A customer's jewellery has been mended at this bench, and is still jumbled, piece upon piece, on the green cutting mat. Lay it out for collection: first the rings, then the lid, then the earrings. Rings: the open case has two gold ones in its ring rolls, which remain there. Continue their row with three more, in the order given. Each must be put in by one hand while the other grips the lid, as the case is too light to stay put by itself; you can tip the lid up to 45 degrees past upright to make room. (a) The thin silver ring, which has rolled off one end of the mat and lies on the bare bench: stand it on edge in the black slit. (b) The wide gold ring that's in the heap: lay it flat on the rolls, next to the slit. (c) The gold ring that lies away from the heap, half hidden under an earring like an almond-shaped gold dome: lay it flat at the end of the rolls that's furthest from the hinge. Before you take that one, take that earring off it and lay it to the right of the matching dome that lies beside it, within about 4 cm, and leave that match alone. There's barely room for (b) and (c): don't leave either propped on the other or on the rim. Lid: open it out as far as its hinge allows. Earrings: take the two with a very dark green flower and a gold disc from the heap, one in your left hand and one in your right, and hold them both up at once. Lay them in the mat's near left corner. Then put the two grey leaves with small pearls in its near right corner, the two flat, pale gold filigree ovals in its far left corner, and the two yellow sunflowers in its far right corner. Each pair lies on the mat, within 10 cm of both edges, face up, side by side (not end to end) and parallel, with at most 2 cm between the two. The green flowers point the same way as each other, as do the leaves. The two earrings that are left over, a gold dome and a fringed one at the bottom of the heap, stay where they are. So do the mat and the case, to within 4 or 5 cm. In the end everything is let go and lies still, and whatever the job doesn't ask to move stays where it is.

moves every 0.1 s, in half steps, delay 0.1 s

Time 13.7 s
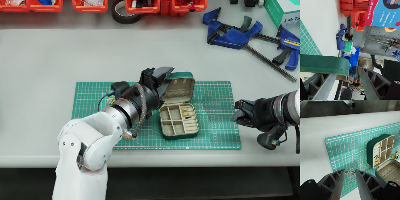C555 R556698380455582535416448514018e607602285 L519682402564513575500401517032e463705276

R488502499490530507500 L500500500498500500494
R488502499488532507500 L500496502500500500494
R486500499489532509500 L500498500500500500494
R488502499489530509500e500498498 L500500500500500500494
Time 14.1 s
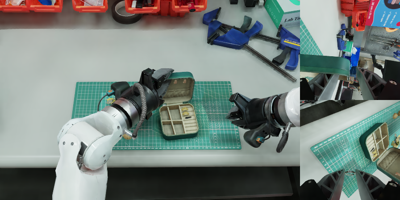C555 R553698381458582539428444541018e605599285 L519682402564514575501402517023e463705276

R488504497489530509500e502502498 L500500500500500500494
R484500499491532512500 L500500500500500500494
R484502497491530512500 L500500500500500500494
R484500499491530512500 L500500500500500500494
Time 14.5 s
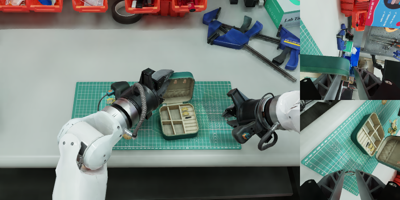C555 R551698381461581544445442560018e605599285 L519682402564514575501402517014e463705276

R484500499491530512500 L500500500500500500494
R484502499491530512500 L500500500500500500495
R484502499491530512500 L500500500500500500495
R482502497491530512500 L500500500500500500495
